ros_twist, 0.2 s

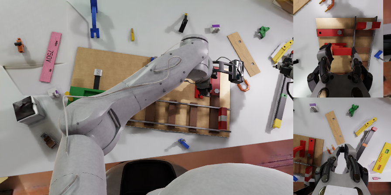R 450 -395 141, 60 5 -80, 6 -100 -2, 13. L 379 -132 99, -6 -50 -86, -99 13 0, 57. Camera 155 195 868, 23 -14 -96, -3 -99 14

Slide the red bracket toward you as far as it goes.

right_twist: {linear: {x: 0.000, y: 0.000, z: 0.000}, angular: {x: 0.00, y: 0.00, z: 0.00}}
right_gripper: {position: 0.000}
left_twist: {linear: {x: -0.004, y: -0.001, z: 0.024}, angular: {x: 0.00, y: -0.01, z: 0.02}}
left_gripper: {position: 0.016}
